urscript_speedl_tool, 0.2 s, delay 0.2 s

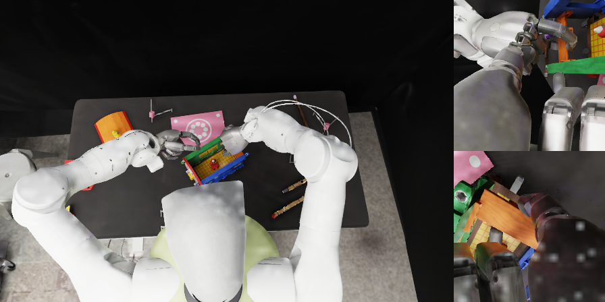R 37 1113 415, -9 93 35, 93 -5 37, 32, tips -42 -72 200, -39 -112 199, -20 -74 103, 1 -77 96, 20 -84 87. L -92 1031 379, 91 32 -25, -9 76 64, 34, tips -47 71 200, -44 114 200, -20 74 102, 0 76 96, 18 82 86. Camera 1217, 1 94 33, 100 -1 0

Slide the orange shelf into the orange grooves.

speedl(in_tool([0.003, -0.006, 0.001, 0.00, 0.00, 0.00]), a=5) # right
rq_move(255) # right
set_thumb([0.000, 0.000, 0.000]) # right
set_index([0.000, 0.000, 0.000]) # right
set_middle([0.000, 0.000, 0.000]) # right
set_ring([0.000, 0.000, 0.000]) # right
set_little([0.000, 0.000, 0.000]) # right
speedl(in_tool([0.000, 0.000, 0.000, 0.00, 0.00, 0.00]), a=5) # left
rq_move(159) # left
set_thumb([0.000, 0.000, 0.000]) # left
set_index([0.000, 0.000, 0.000]) # left
set_middle([0.000, 0.000, 0.000]) # left
set_ring([0.000, 0.000, 0.000]) # left
set_little([0.000, 0.000, 0.000]) # left
